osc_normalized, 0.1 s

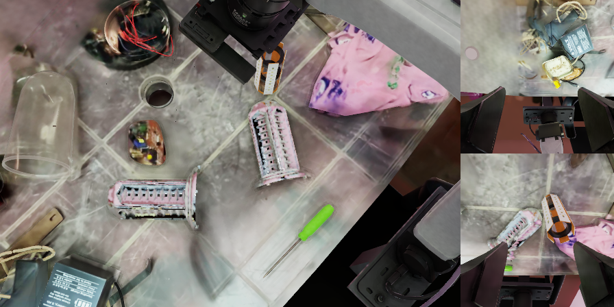R 346 -235 152, 29 0 -96, 13 -99 4, 77. L 271 267 309, 49 -1 -87, -1 -100 1, 87. Camera 151 8 743, 19 -20 -96, -71 -71 0

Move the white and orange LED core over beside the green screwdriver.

[0.002, -0.029, -0.025, 0.002, -0.004, -0.005, -0.77, 0.000, 0.000, 0.000, 0.000, 0.000, 0.000, -1.00]
